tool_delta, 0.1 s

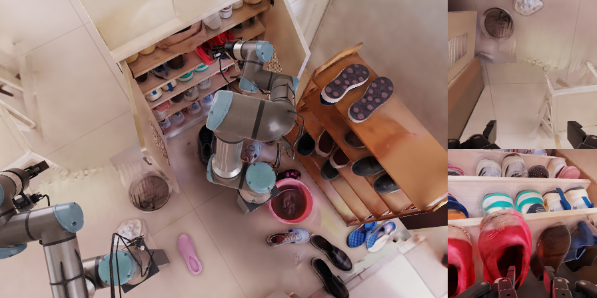R -54 1212 843, -68 59 44, -68 -30 -67, 39. L -620 993 233, -24 88 40, -86 0 -51, 87. Camera 1979, 0 95 30, 100 0 0

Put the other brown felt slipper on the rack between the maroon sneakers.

R499500494500500500501 L500500500500500500501
